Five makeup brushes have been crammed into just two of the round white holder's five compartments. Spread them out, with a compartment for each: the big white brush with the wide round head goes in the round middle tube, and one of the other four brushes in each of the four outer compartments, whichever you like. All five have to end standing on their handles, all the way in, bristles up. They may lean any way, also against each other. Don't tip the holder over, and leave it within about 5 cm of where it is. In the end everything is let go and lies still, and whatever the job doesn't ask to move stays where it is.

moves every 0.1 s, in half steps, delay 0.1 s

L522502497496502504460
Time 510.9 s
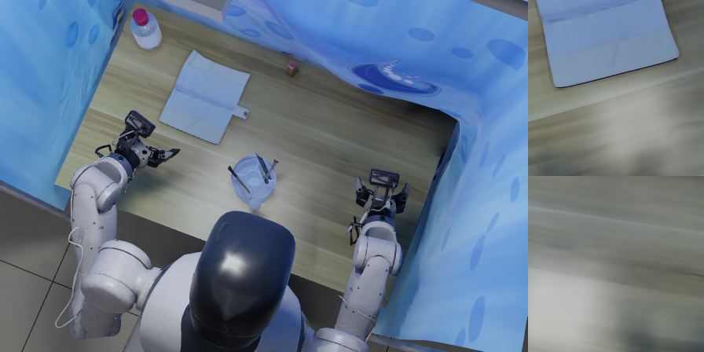C581 R581964319514558580599498485121e552957205 L440955353549558565582494443121e406946237

L542504494492504506460
L566498495492506508460
L574500493490508510478
L580498492490510510490
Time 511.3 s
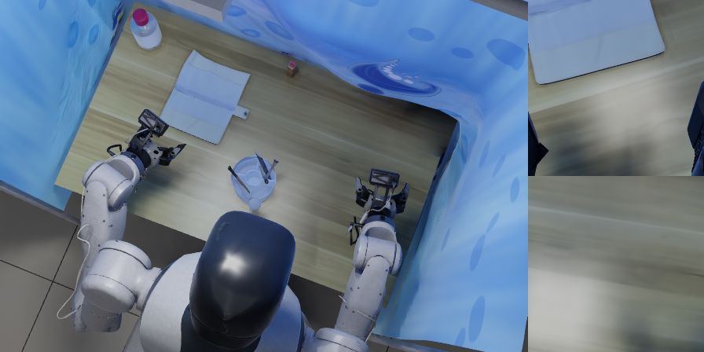C581 R581964319514558580599498485121e552957205 L449957352547565560582494442075e407948241

L554498496494506506500
L556496496494506506500e484502543
L566502493490506510500e479500559
L578502491489510512500
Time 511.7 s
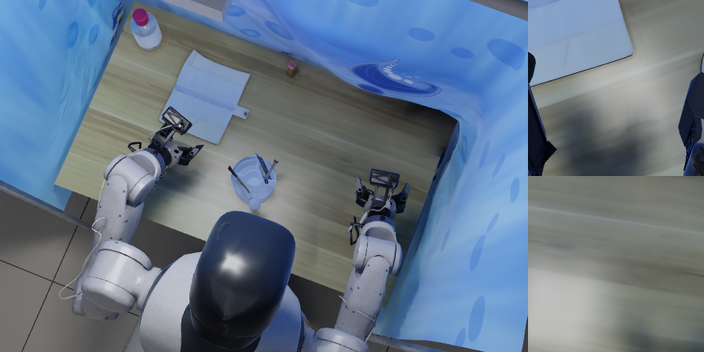C581 R581964319514558580599498485121e552957205 L461957351545572553580494440069e407949250

L556500494494508508500
L556498496494506508500e491496562
L564504495490506510500e492492580
L576502493489510512500
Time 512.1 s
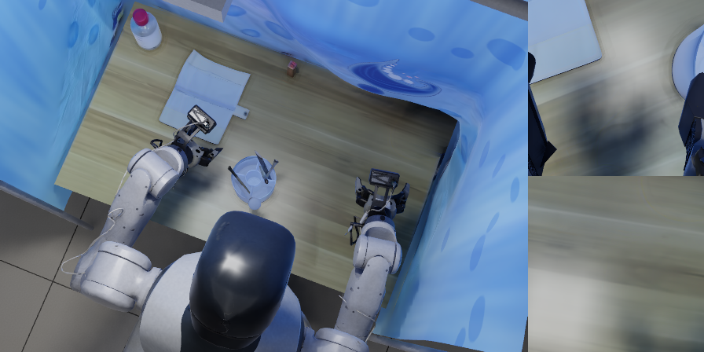C581 R581964319514558580599498485121e552957205 L473958349542578546578495437069e406949262

L554500496494506508500
L556498494494506506500e482472585
L564502493490506510500e457444624
L570502495491510514500
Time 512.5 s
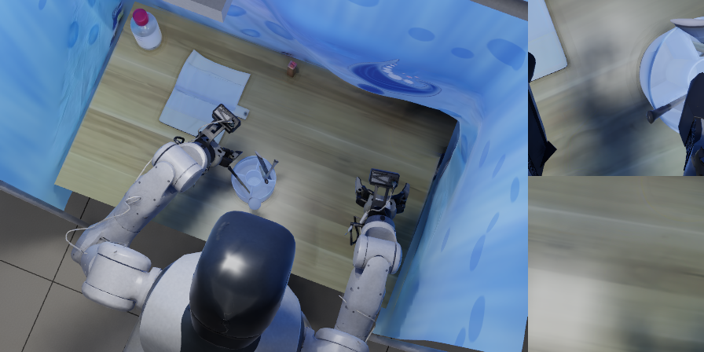C581 R581964319514558580599498485121e552957205 L486959348540584538576494435069e407947278

L550500498496508510500
L550502496494508510500e508448588
L562504493489506512500e522434601
L570500499491508514500
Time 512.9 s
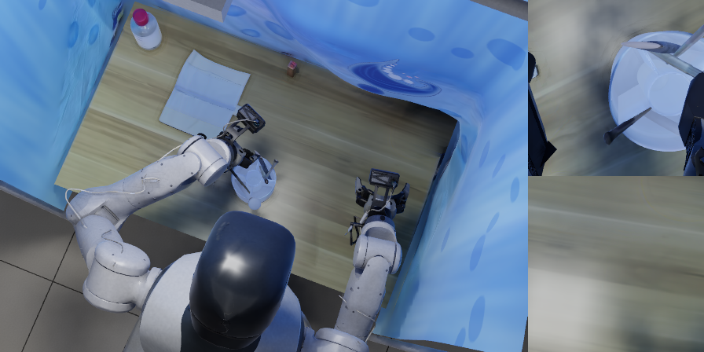C581 R581964319514558580599498485121e552957205 L498960346535589530573494432069e406936298

L550498500494506508500
L544498498494504506500
L544504496494504508500e538462546
L544500496496506508500
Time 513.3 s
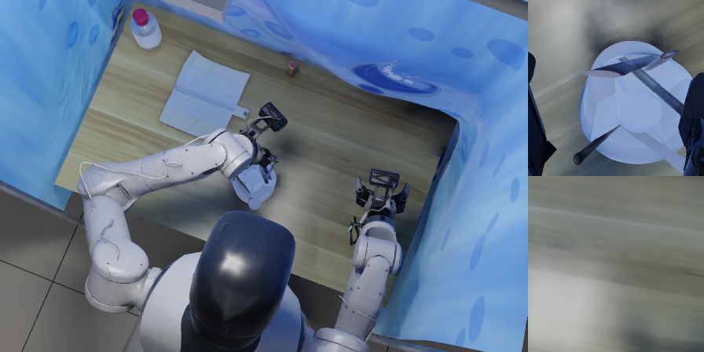C581 R581964319514558580599498485121e552957205 L508960345531592523571494430069e414928311

L534500499496504506500
L528500497494502504500
L522500497e519470525
L514500499e505468522
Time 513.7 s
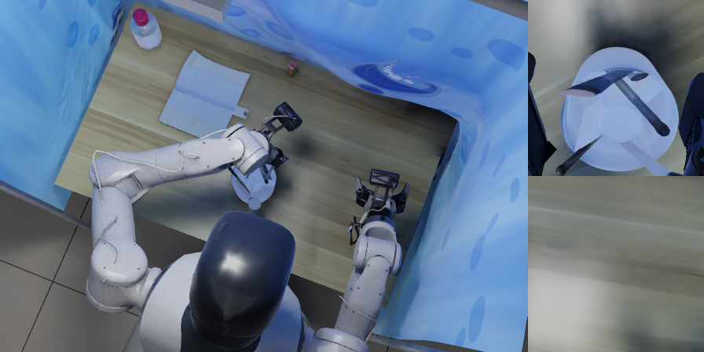C581 R581964319514558580599498485121e552957205 L515961345528594519570494428069e421923316

L508500502500502504500
L510500502
L514500499
L512500497498502502500e507468518
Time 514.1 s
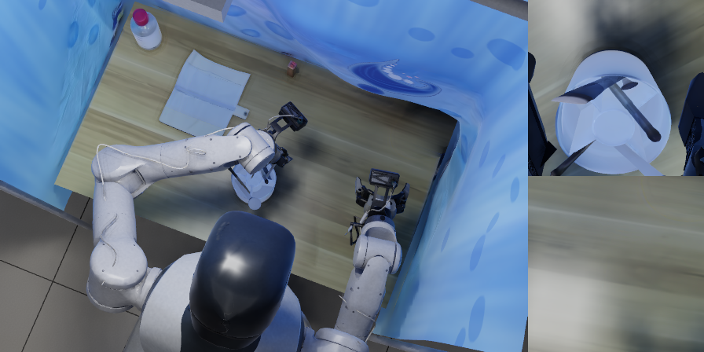C581 R581964319514558580599498485121e552957205 L517961345527595519569494428069e423919320

L512500497e507460524
L508498506500502504500
L504500502
hold
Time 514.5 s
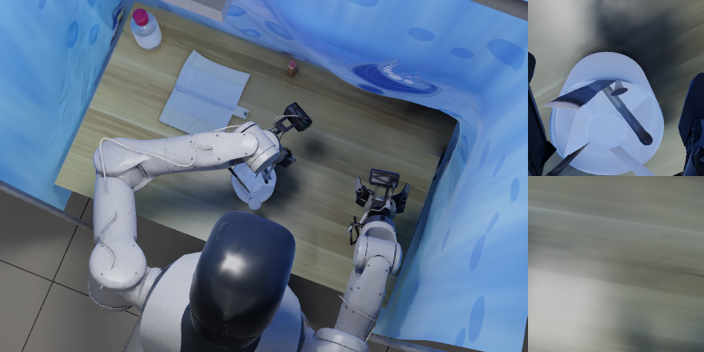C581 R581964319514558580599498485121e552957205 L520961344526595517569494427069e424915322

hold
hold
L498522494500500500460
L494542492500500500460
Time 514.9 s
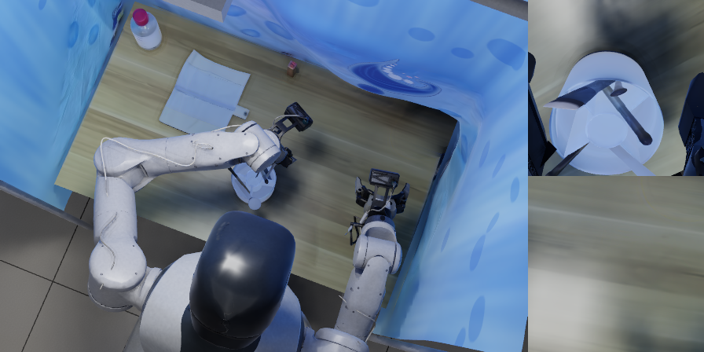C581 R581964319514558580599498485121e552957205 L520961344526595517568494427063e424915322

L489564485498500502463
L487570483498500502482e484508493
L489552487498498502493e488496501
L482542489
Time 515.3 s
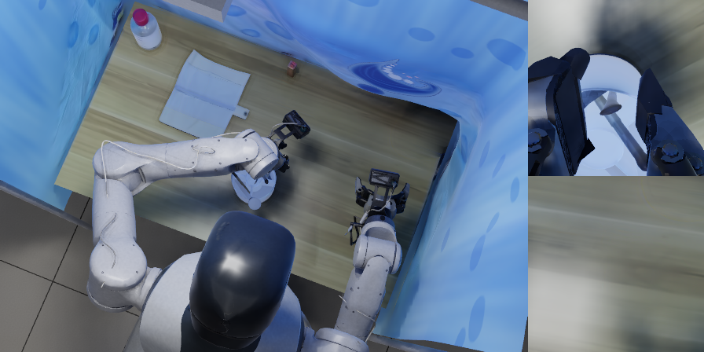C581 R581964319514558580599498485121e552957205 L519972342526595516568493427022e422918320

L483542487
L483542483
L487532487
L494514496502500500479
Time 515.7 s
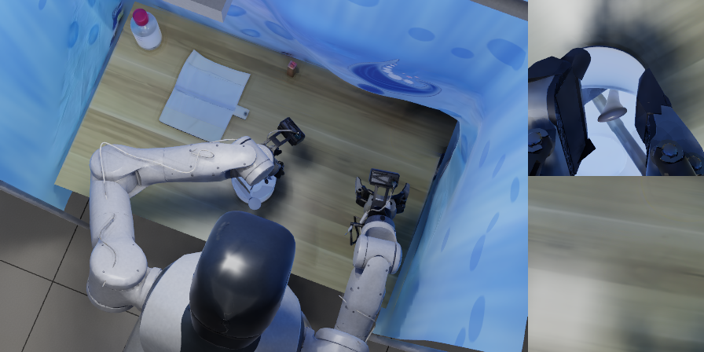C581 R581964319514558580599498485121e552957205 L516980339525596516569494428021e420919319

L496506498500500500479
L498500500500500500490
L498502500500500500493
L500502500500500500493
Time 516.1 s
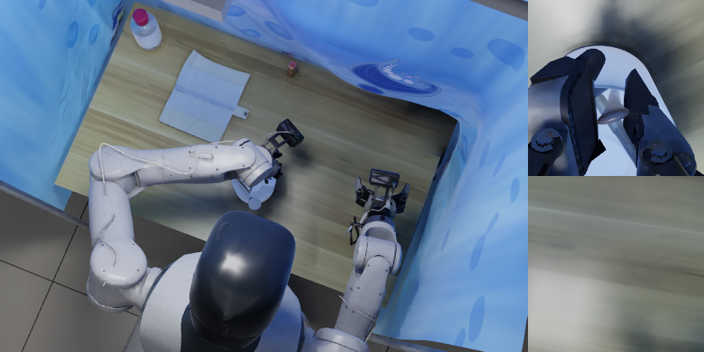C581 R581964319514558580599498485121e552957205 L515981339525596516569494428009e419919319

L500500500500500500493
L500486502
L502472504
L508442510
L511422515e509452526
L519404523e515440533
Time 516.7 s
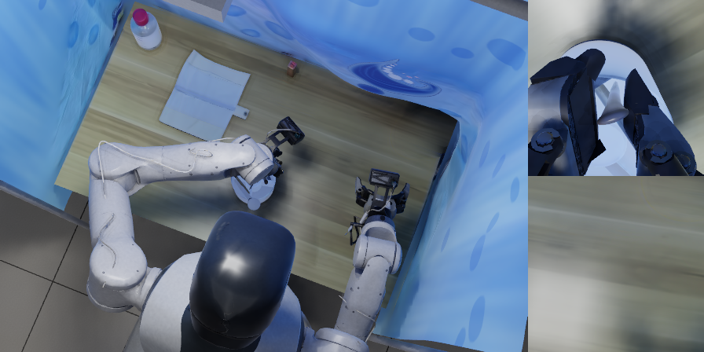C581 R581964319514558580599498485121e552957205 L516974339524596515569494428009e420916321

L519400527
L513406521506500492493
L503414514509498484493
L496442506507498486493e470468507
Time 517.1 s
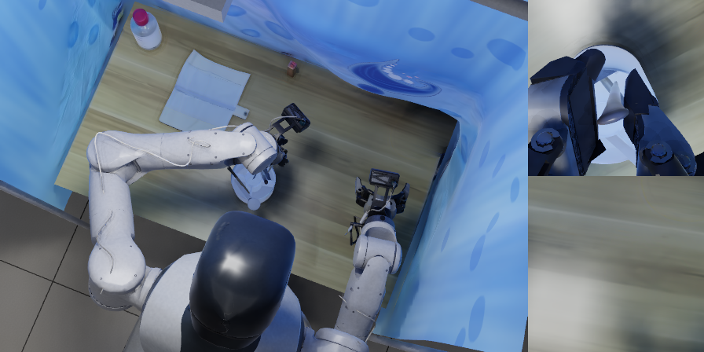C581 R581964319514558580599498485121e552957205 L518956343528595517569493428009e421907325

L496462504504498490493e476468505
L496482502
L498494502
hold
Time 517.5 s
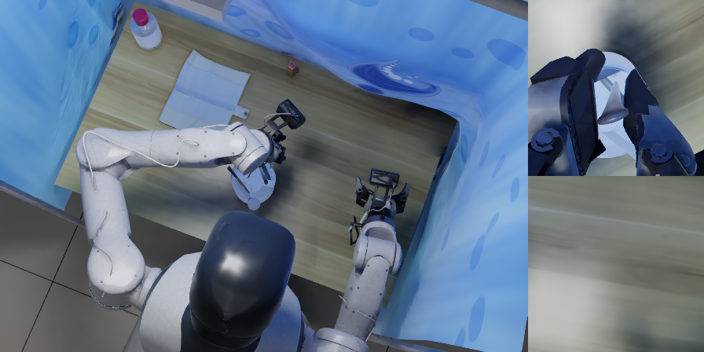C581 R581964319514558580599498485121e552957205 L517949343533592520569491428009e416903326

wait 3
L484496499502504494493
L468492501504510490493
L444492502507514486493
L432492503507516480493
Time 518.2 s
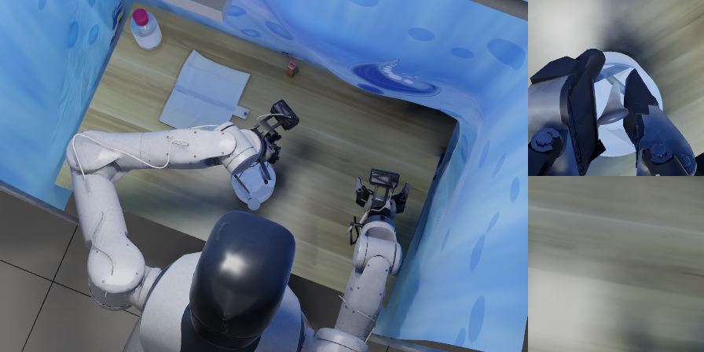C581 R581964319514558580599498485121e552957205 L513948344539590520564490424009e409903323

L434494503505514482493
L432498505505514484493
L430498505507516482493
L444504506505510488493
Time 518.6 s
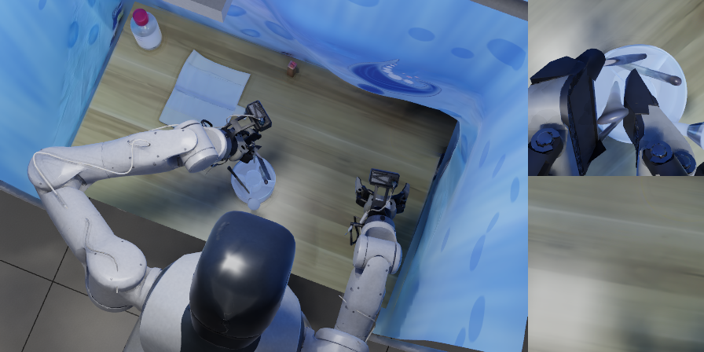C581 R581964319514558580599498485121e552957205 L500946344553583519552486416009e390902314

L468524501502504494493
L482540495502504496493
L488564491
L496576490
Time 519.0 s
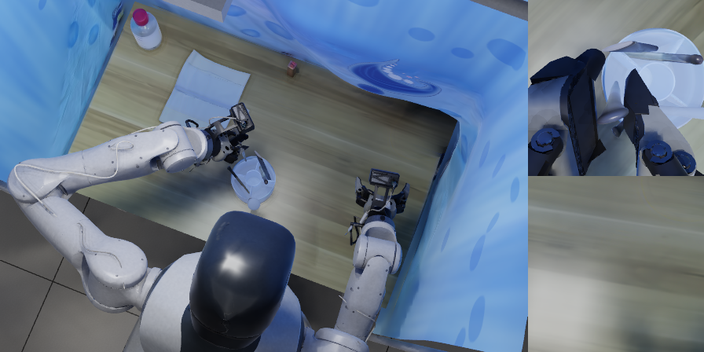C581 R581964319514558580599498485121e552957205 L494951344558579519548485413009e381900307

L500554490
L502552490
L506562494
L502562490e508534492
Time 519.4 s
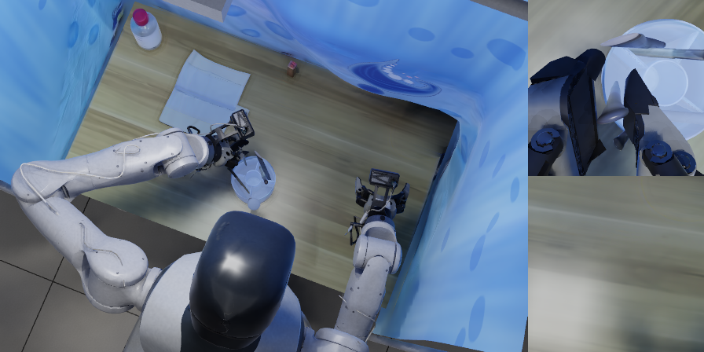C581 R581964319514558580599498485121e552957205 L494962343558579519548486413009e382904306

L502558490e508534490
L504560494
L502552492
L500538492
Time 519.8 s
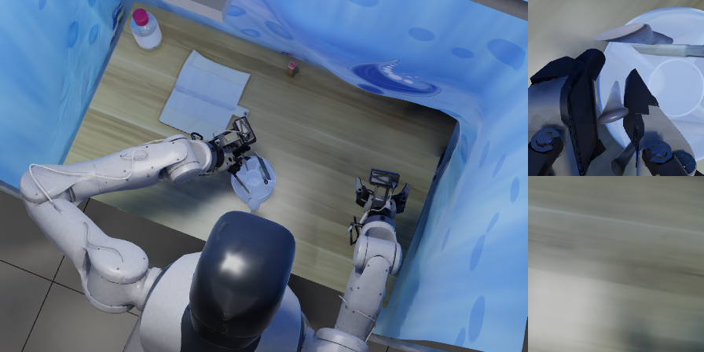C581 R581964319514558580599498485121e552957205 L495974342558579518548485413009e384910305

L500518496498500500519
L500508498498500500519
L500502500500500500515
hold
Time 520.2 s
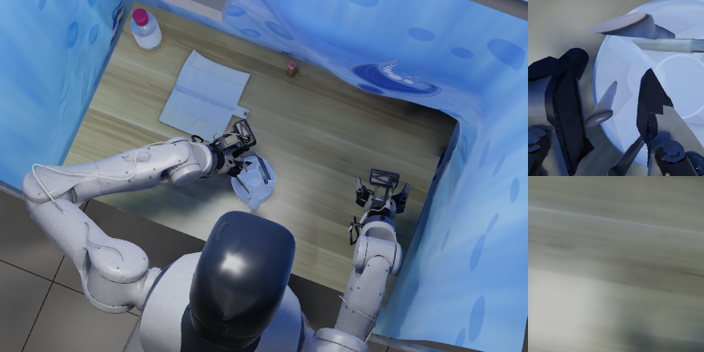C581 R581964319514558580599498485121e552957205 L495977341558579518548485413025e384911305

hold
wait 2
L502482502
L504464506
L506436510502502498500
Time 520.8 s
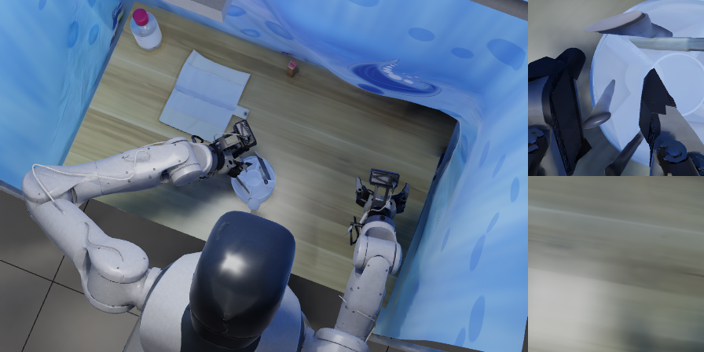C581 R581964319514558580599498485121e552957205 L495976341558580517547484413026e384910305

L508420510502506500500
L512440497508520500540
L517466485512532499540
L515490475512536501530e504506500
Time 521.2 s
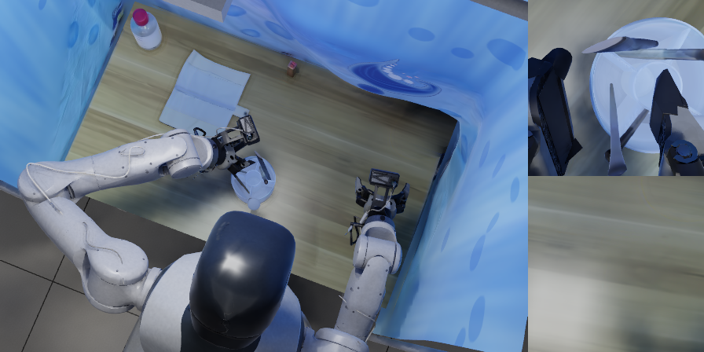C581 R581964319514558580599498485121e552957205 L498964340560579514538487408047e384907306

L513496475512536503512e508510502
L515498473512534501500
L515498475512534501500
L515498475512536501500
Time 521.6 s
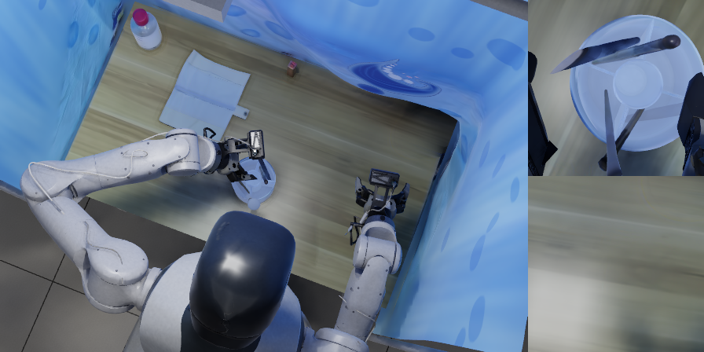C581 R581964319514558580599498485121e552957205 L500963334562579504512496401068e385908307

L515498475512536501500
L515498475512536501500
L517496475512536501500
L517494477512536501500
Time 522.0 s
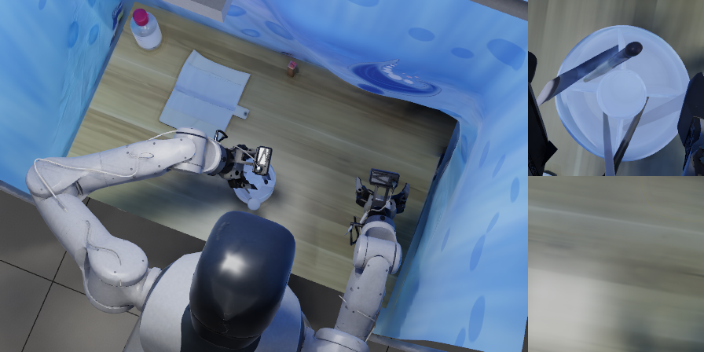C581 R581964319514558580599498485121e552957205 L504963328561579494485504401068e388909310

L517492477512536501500
L515488479512536501500
L515484479512536501500e525506515
L513480481512536501500e525504517
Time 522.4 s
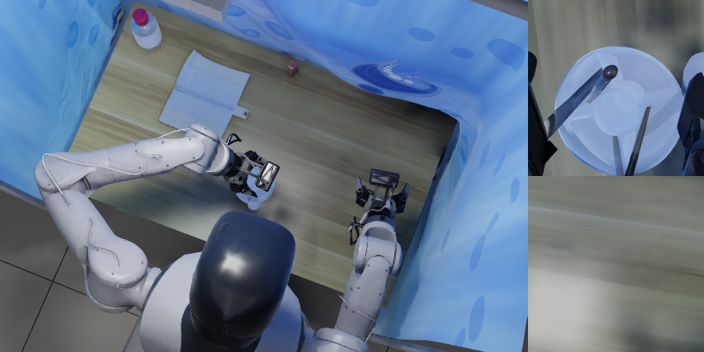C581 R581964319514558580599498485121e552957205 L506962322557580484459512410068e393909313

L515476483512536501500
L515476485512532501500
L513480485512530501500
L508486490508522500500
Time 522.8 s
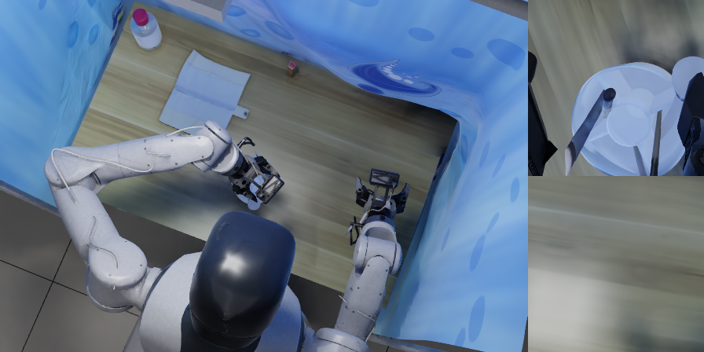C581 R581964319514558580599498485121e552957205 L509958317552582477437518424068e398909316

L506490494504514500500e509470518
L502496500502506500500e503472514
L498498506
L500500506
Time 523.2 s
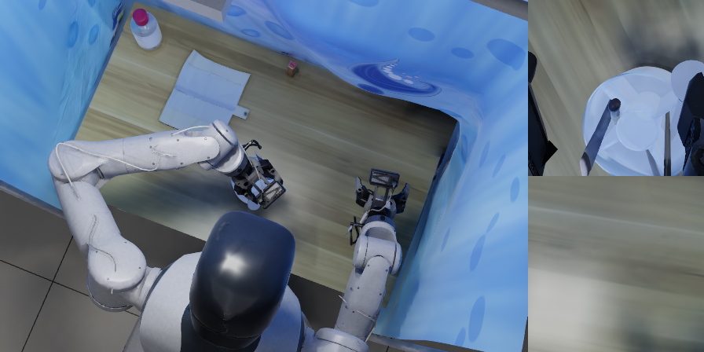C581 R581964319514558580599498485121e552957205 L510956316550583474431520431068e400906319

hold
hold
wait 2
L500518508502500500460
L499536514502500498460
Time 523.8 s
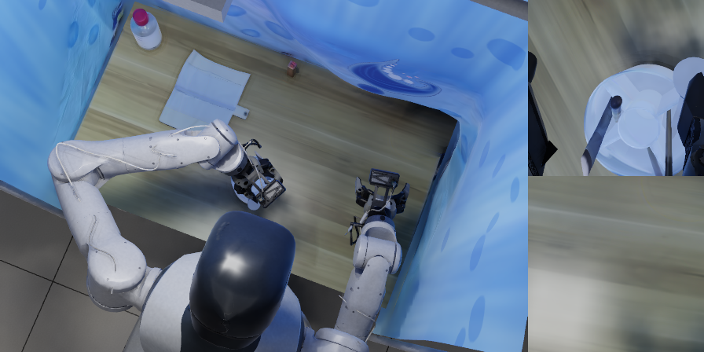C581 R581964319514558580599498485121e552957205 L510956317550583475431520431063e401906319

L499556516500500498464
L499566520500500500483e506510498
L499552514500500500493e506492506
L497552518
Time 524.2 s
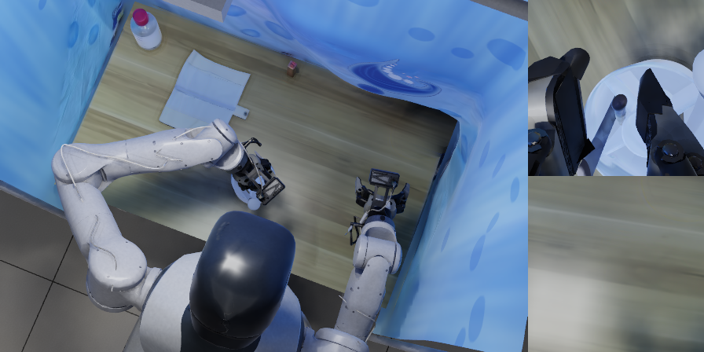C581 R581964319514558580599498485121e552957205 L510967320551583476431522431022e401910318

L499560522
L497566520
L497558514e516498509
L498542510e513484513
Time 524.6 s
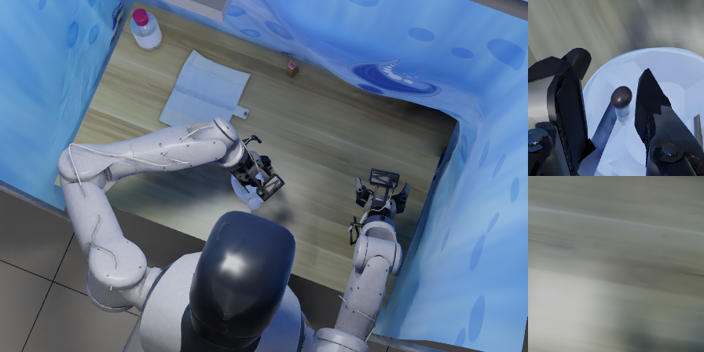C581 R581964319514558580599498485121e552957205 L510978325551583476431523431021e404911318

L496528510
L500512506500500500480
L502504502500500500480
L500502500500500500490
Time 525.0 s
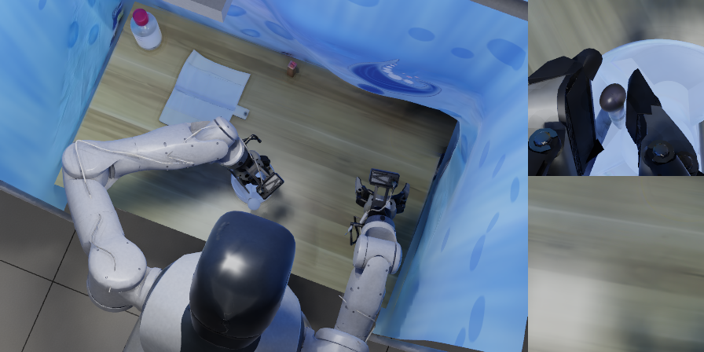C581 R581964319514558580599498485121e552957205 L510983326551583476431522431010e405910319

L500502500500500500492
L500502500500500500492
L498502500500500500492
L502486492
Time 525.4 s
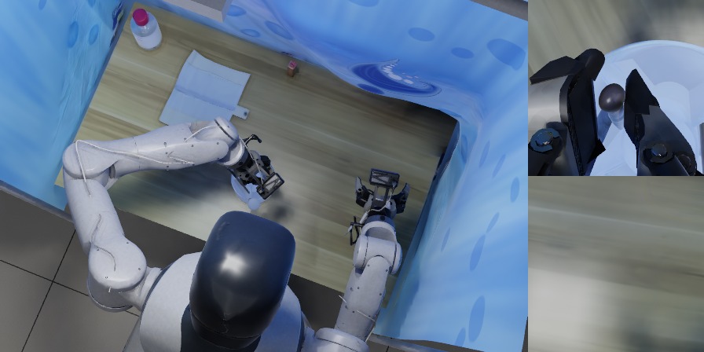C581 R581964319514558580599498485121e552957205 L510983326551583476431522431009e405910320

L505470486
L511438474e493456514
L513418467e493444518
L514404459
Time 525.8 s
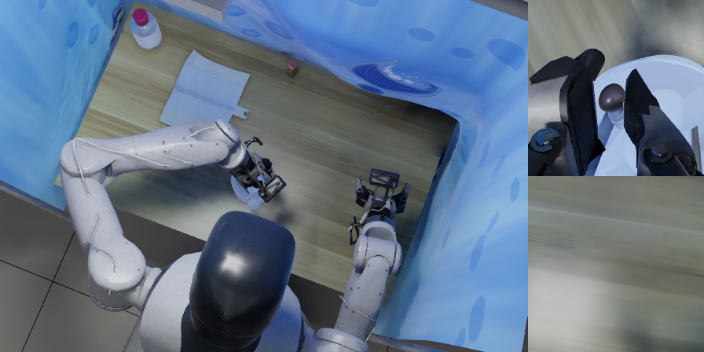C581 R581964319514558580599498485121e552957205 L511975322551583476432521430009e404906321

L514400453
L513404471492494496492
L512412493484488493492
L508442508488488495492
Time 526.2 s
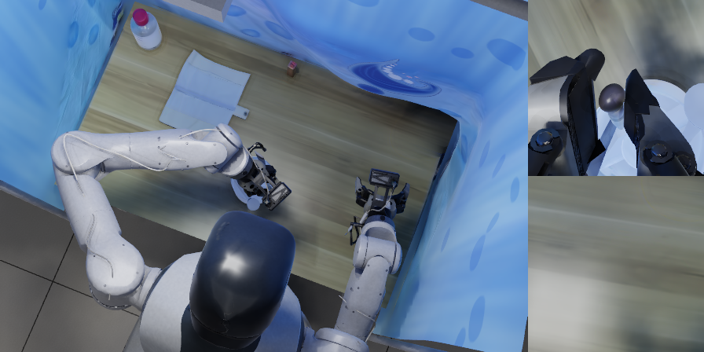C581 R581964319514558580599498485121e552957205 L514957315552581473434519427009e403898323

L506464506492492496492
L502484502496496498492
L502492500e498486502
L500494498e500488502
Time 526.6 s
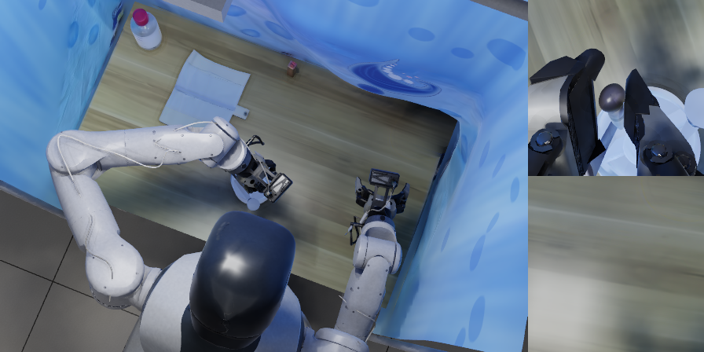C581 R581964319514558580599498485121e552957205 L515951316555579472438516423009e401895323

L498496498
hold
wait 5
L502496502496496498492
L502494502492492496492
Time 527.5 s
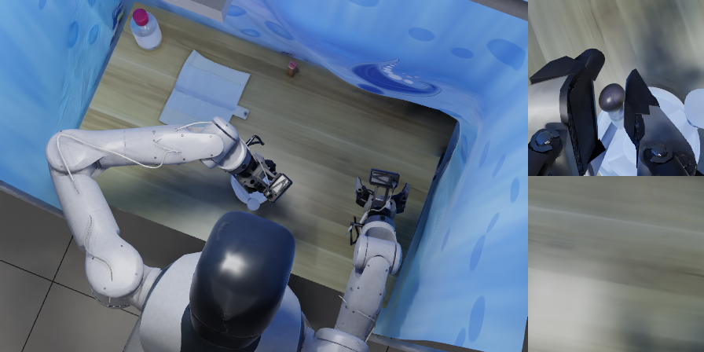C581 R581964319514558580599498485121e552957205 L515950316556578472438516423009e401894323

L502490506486482493492
L500488506480476493492
L498490506478476491492
L498492506478476491492
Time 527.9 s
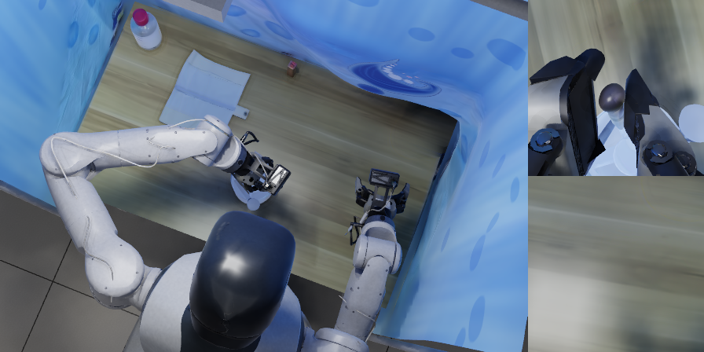C581 R581964319514558580599498485121e552957205 L515948317563572472450510414009e398894321

L496504504482480493492
L494512504486484495492
L494532504492490498492
L494550504
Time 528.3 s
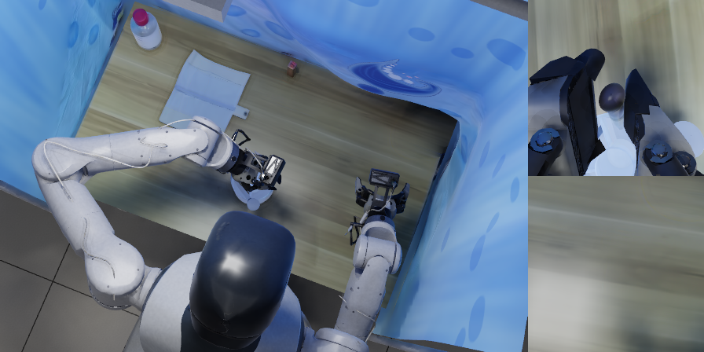C581 R581964319514558580599498485121e552957205 L514948318570566473461503408009e394896318

L492570504
L492578504
L492556500
L492556500
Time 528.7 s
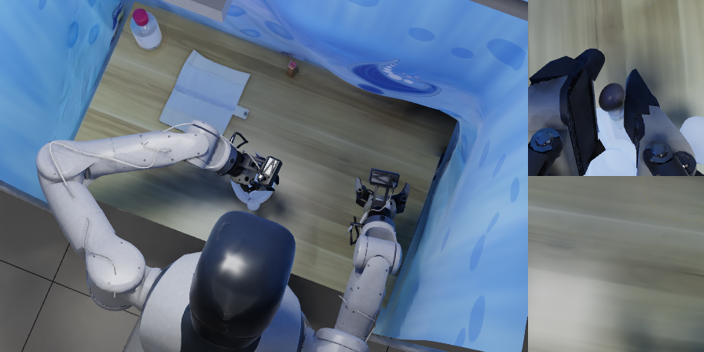C581 R581964319514558580599498485121e552957205 L513960320571565473462502407009e394900317

L494566504
L492556502
L494548500e504528492
L496550502e506532490
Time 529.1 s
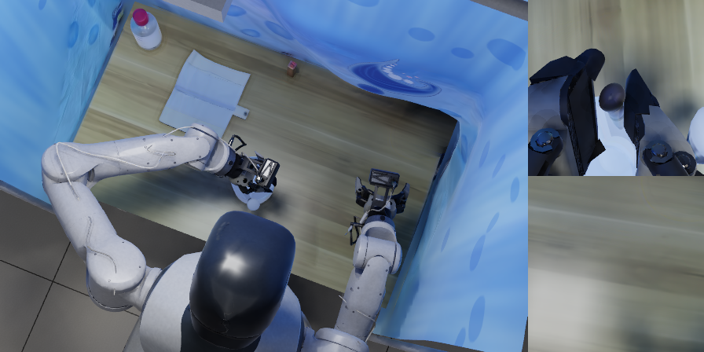C581 R581964319514558580599498485121e552957205 L512970320571566473462502407009e395904317

L496546500
L498532500
L500516500500500500514
L498510498500500500512
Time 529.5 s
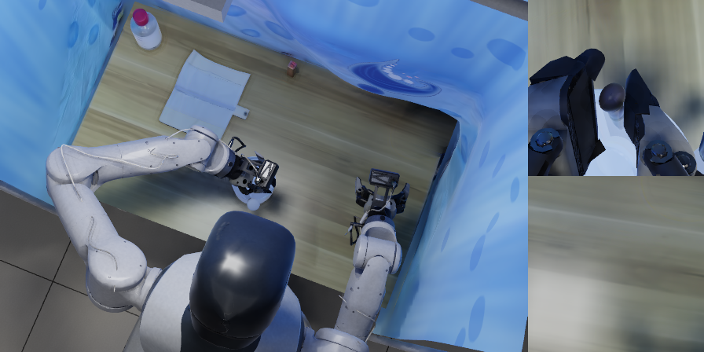C581 R581964319514558580599498485121e552957205 L511977321571565473463502407010e396908316

L498504498500500500510
L498506498
L498504498
L498504498
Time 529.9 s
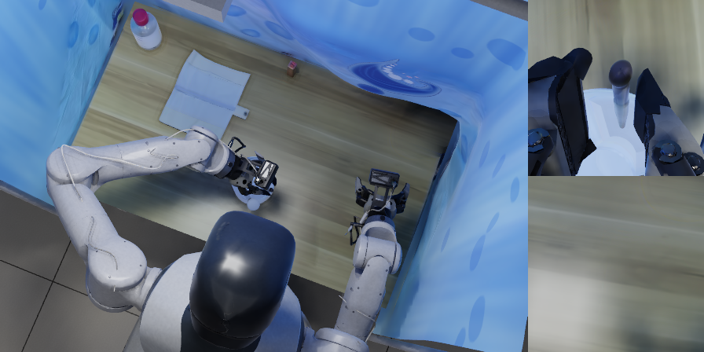C581 R581964319514558580599498485121e552957205 L511977321571565473463502407020e396908316

hold
L498488500
L496470500
L498442500
L498426502
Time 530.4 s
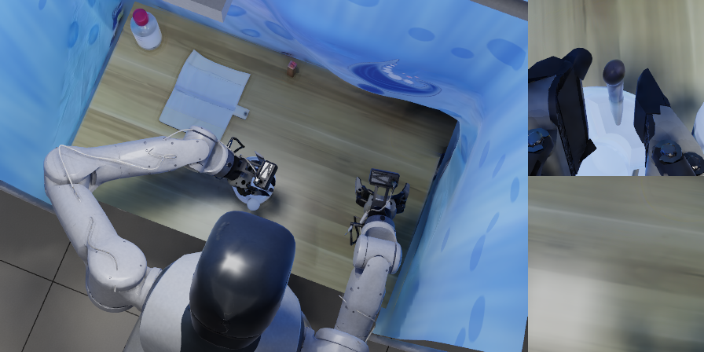C581 R581964319514558580599498485121e552957205 L510974320570566473463501407020e395907316

L497438486508506510540
L491456470515510521540
L494468460517512523536
L492478460519512525518
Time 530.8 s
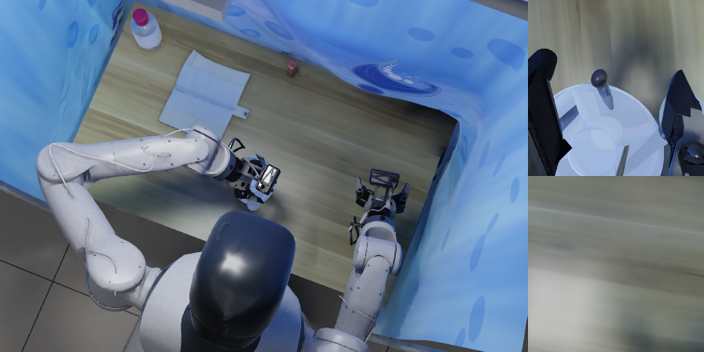C581 R581964319514558580599498485121e552957205 L509964316562575475459503409056e394901317

L494474460519514525507
L494468462517514525500e533488521
L495468468517512523500e537490522
L499468470515512521500
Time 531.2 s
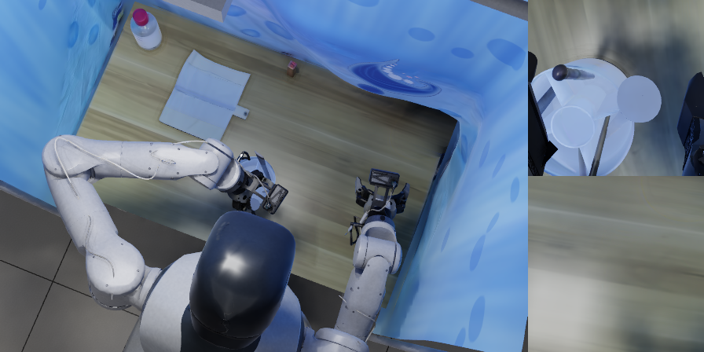C581 R581964319514558580599498485121e552957205 L506960309544588481451505413068e399898321

L501476480509510512500
L503484488508506506500
L500494494
L502496494
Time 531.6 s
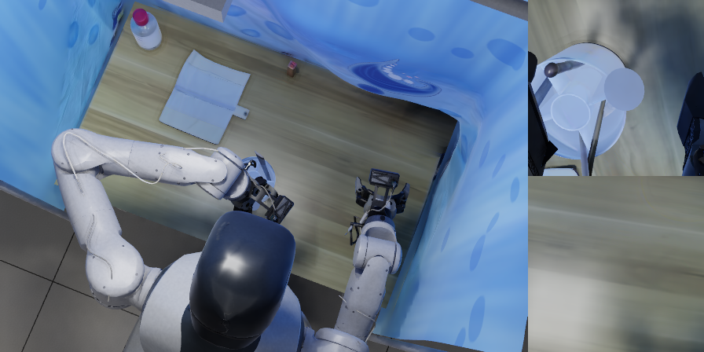C581 R581964319514558580599498485121e552957205 L506957305535593485446507416068e404896324

hold
hold
L498512504498500500482
L494528508498500502482
